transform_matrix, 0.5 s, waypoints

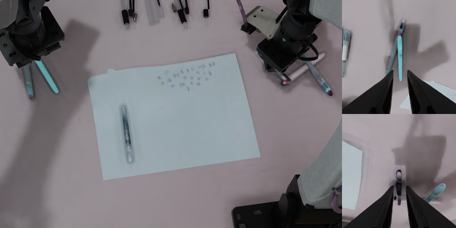R 309 -358 19, -7 -5 -100, 56 -83 0, 24. L 353 106 55, 4 2 -100, 41 -91 0, 27. Camera -1 2 851, 26 -15 -95, -14 -98 12
right matrix: 0.824 0.562 -0.074 0.309 0.560 -0.827 -0.047 -0.358 -0.088 -0.003 -0.996 0.019; gripper: 0.024
left matrix: 0.909 0.414 0.039 0.353 0.414 -0.910 0.021 0.106 0.044 -0.003 -0.999 0.055; gripper: 0.027

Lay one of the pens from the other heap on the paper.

right matrix: 0.828 0.555 -0.084 0.305 0.553 -0.832 -0.046 -0.357 -0.096 -0.008 -0.995 0.011; gripper: 0.025
left matrix: 0.909 0.415 0.038 0.353 0.414 -0.910 0.020 0.106 0.043 -0.002 -0.999 0.055
